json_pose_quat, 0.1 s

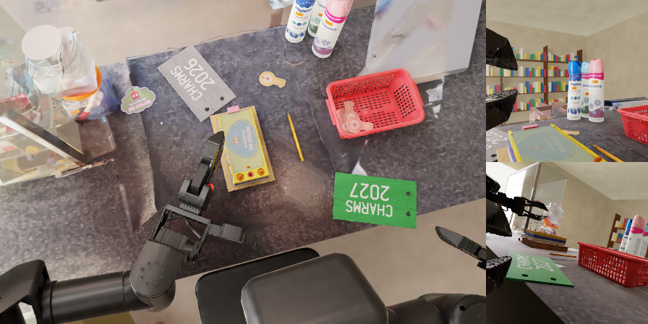R 112 -415 56, 72 69 -6, 13 -22 -97, 27. L 434 39 164, 82 -57 -2, -1 1 -100, 26. Camera 166 54 931, 25 -6 -97, -25 -97 0
{"right": {"position": [0.112, -0.415, 0.056], "rotation": [0.593, -0.698, 0.202, -0.347], "gripper": 0.027}, "left": {"position": [0.434, 0.039, 0.164], "rotation": [0.326, -0.330, 0.632, -0.621], "gripper": 0.026}}

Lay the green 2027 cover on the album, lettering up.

{"right": {"position": [0.105, -0.414, 0.043], "rotation": [0.637, -0.664, 0.268, -0.285], "gripper": 0.026}, "left": {"position": [0.434, 0.038, 0.164]}}
